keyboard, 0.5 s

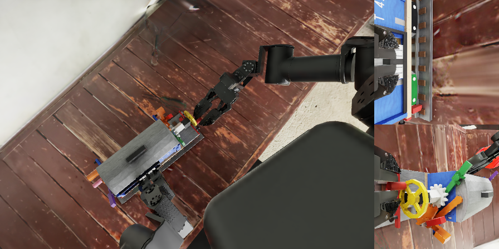R 48 853 257, -66 51 -56, -64 1 76, 14. L -126 835 45, -31 87 39, -77 1 -64, 10. Camera 953, 0 96 27, 100 0 0

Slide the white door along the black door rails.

R> x14 L> d11 w10 x10
